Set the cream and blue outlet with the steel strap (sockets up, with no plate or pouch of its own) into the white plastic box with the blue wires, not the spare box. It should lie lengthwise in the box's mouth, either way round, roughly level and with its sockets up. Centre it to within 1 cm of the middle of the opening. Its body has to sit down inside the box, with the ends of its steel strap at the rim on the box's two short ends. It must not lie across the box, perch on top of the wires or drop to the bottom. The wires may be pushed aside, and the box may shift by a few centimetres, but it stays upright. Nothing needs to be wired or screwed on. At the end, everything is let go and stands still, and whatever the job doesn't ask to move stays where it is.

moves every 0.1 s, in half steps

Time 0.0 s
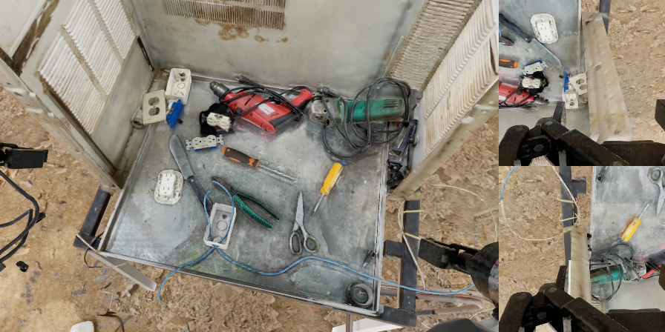C563 R582642287509589545402500520088e536595145 L406637327509587549402500519088e387595177

L524512498499506502500
L546524494495512505500
L584544497491522506500
L601554500490528509500
L613564512490530509500
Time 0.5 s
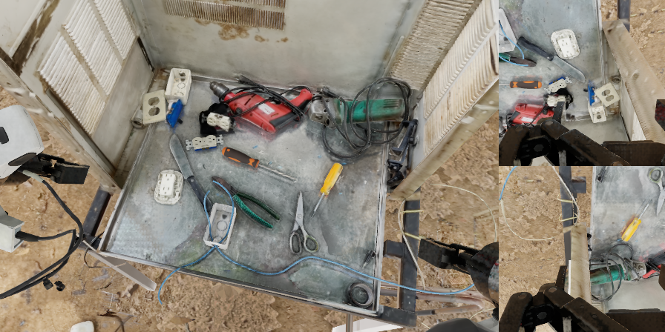C563 R582642287509589545402500520088e536595145 L423647326512590541407496536088e384590185

L608564519492528508500
L601564529490530509500
L598566536490530509500
L592566550490528509500
L587570558490530509500
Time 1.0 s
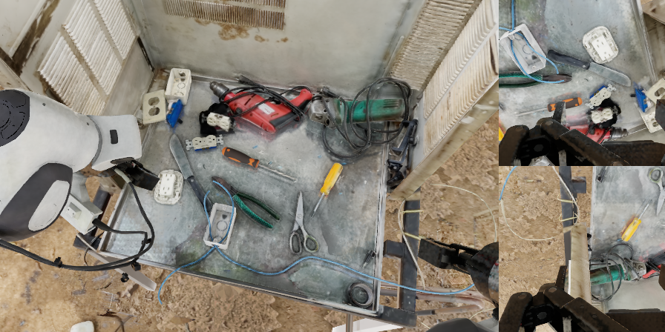C563 R582642287509589545402500520088e536595145 L449665334513595529421492561088e389574213

L581570566490530509500
L575570573490530509500
L563572581490530509500
L557572584488528509500
L548574589490528509500
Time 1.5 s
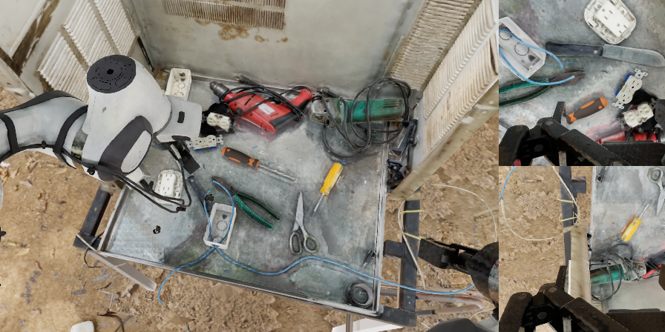C563 R582642287509589545402500520088e536595145 L465685354510598517441492581088e408570249

L542574590490530509500
L530576591488530509500
L523578595488530509500
L514580593488530509500
L507584589490530509500
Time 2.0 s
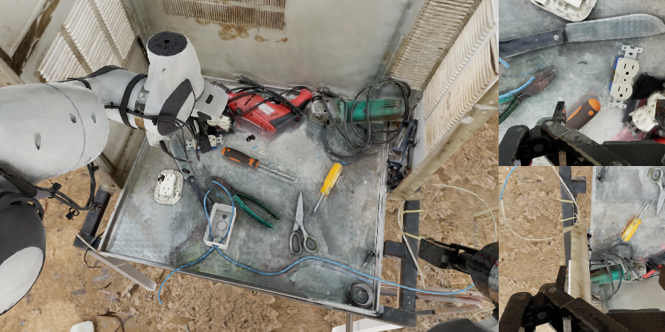C563 R582642287509589545402500520088e536595145 L471706377504600505467496594088e426583277

L499574575492526508500
L495562559491520506500
L493538535493514504500
L494524524497510503500
L499510511
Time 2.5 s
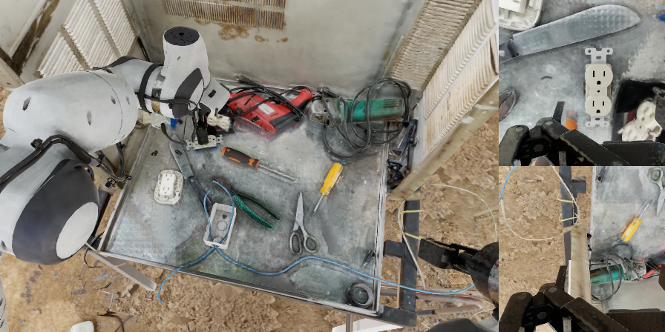C563 R582642287509589545402500520088e536595145 L469719388500600500481500598088e431596291

L502504501
hold
hold
hold
L502518493500500500460
L501532489500500500460
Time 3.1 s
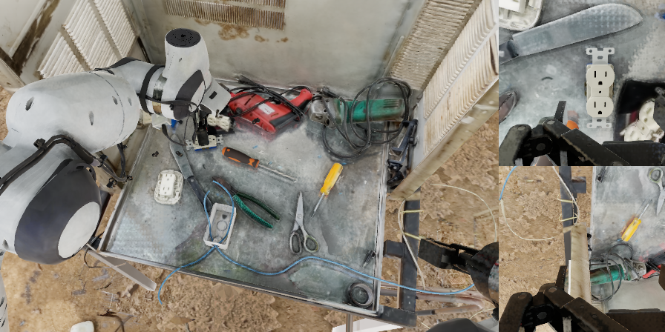C563 R582642287509589545402500520088e536595145 L469721387500600500481500598080e431597291

L502538491500500500461
L501530498500500500471
L502518499500500500481
L502516501502500499491
L502516501
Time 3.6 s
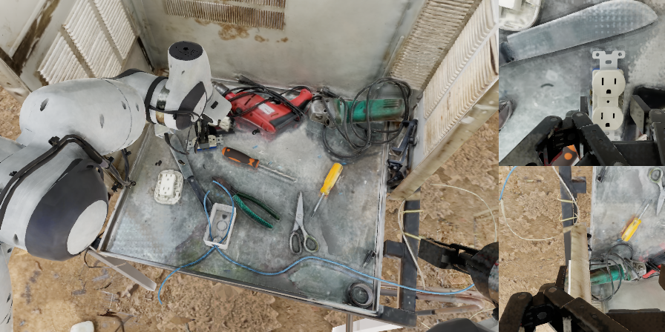C563 R582642287509589545402500520088e536595145 L469727386500600500481500598046e432599293

L502516499
L500516500
L501516502
L501510502500500500460
L502506501499500498460
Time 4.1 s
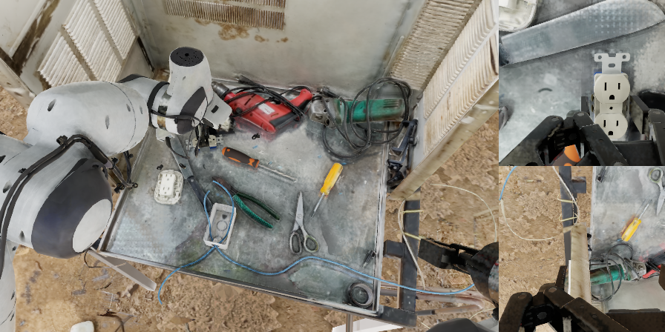C563 R582642287509589545402500520088e536595145 L469730386499600500481500598040e433600294

L502500501499500498460
L501502502500500500465
L500502500500500500466
L500502500500500500466
L501478498
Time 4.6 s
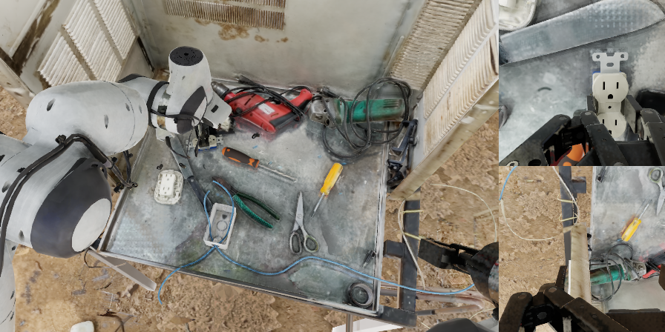C563 R582642287509589545402500520088e536595145 L469730386500600500481500598034e432599293

L502454493
L508416467500480500490
L511400441498460501490
L518416411501452502490
L519438400500448500490
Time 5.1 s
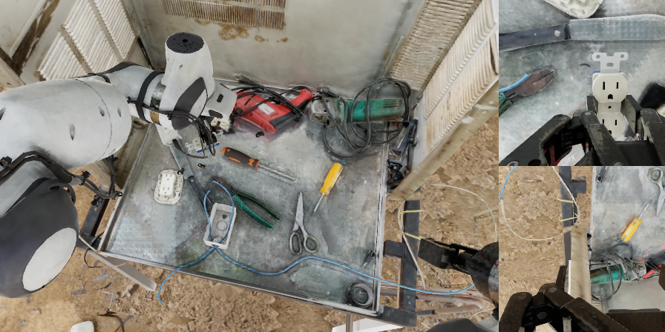C563 R582642287509589545402500520088e536595145 L473711374500600499454501589034e430587280

L521464391501446502490
L521470391502446499490
L524484388502448501490
L522494385502448501490
L522508387502448501490
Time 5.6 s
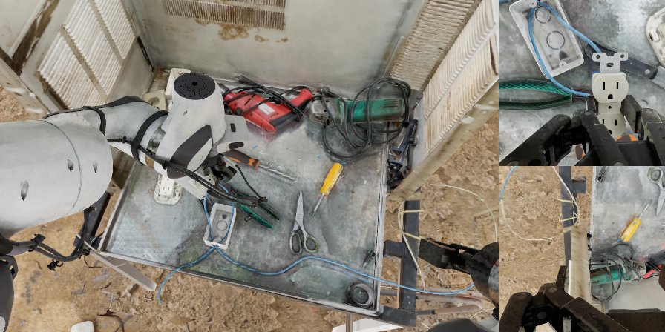C563 R582642287509589545402500520088e536595145 L480706344500600499416500555034e425576263

L523514391502446499490
L517524407502454499490
L514528426502464499490
L507524457502476499490
L506518474500484500490
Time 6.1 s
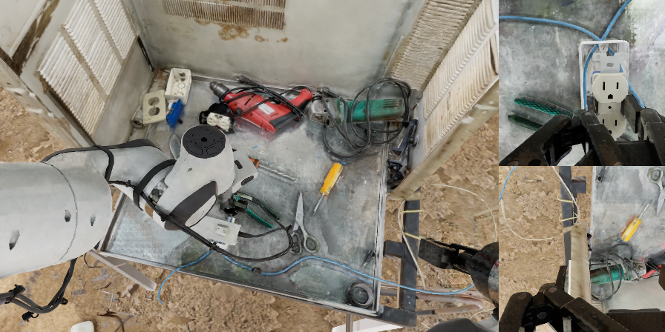C563 R582642287509589545402500520088e536595145 L484713325500600500403500524034e423573256

L502506491500492500490
hold
hold
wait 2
L499506498
L497510497
